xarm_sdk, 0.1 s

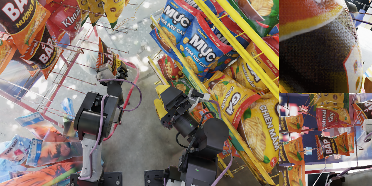R 248 -84 890, 79 61 -7, -7 -3 -100, 94. L 491 88 640, 99 17 -1, 16 -91 38, 70. Camera 68 -12 1427, 34 -3 -94, -4 -100 2
right.set_servo_cartesian([248.5, -84.1, 889.5, -94.1, 0.9, -52.1])
right.set_gripper_position(850)
left.set_servo_cartesian([490.7, 88.2, 639.7, 92.0, -67.5, 97.7])
left.set_gripper_position(634)

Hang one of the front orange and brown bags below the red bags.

right.set_servo_cartesian([248.5, -84.1, 889.6, -94.1, 0.9, -52.1])
left.set_servo_cartesian([487.6, 87.8, 640.6, 89.4, -68.9, 99.7])
left.set_gripper_position(723)
